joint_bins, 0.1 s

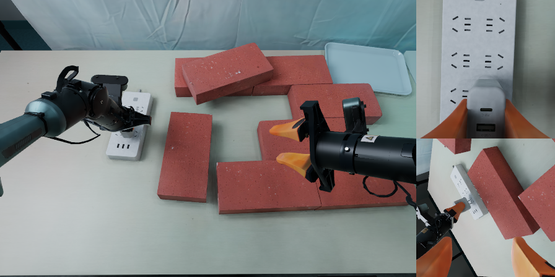R joints 6 67 -43 55 48 26, 265 -131 236, 43 65 -63, -56 -35 -75, 56. L joints -15 108 -68 3 38 -11, 401 216 80, 31 0 -95, -7 -100 -2, 27. Camera 64 3 647, 46 0 -89, -1 -100 0

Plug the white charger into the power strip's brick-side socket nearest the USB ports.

128 128 128 128 128 128 146 128 128 128 128 127 128 0
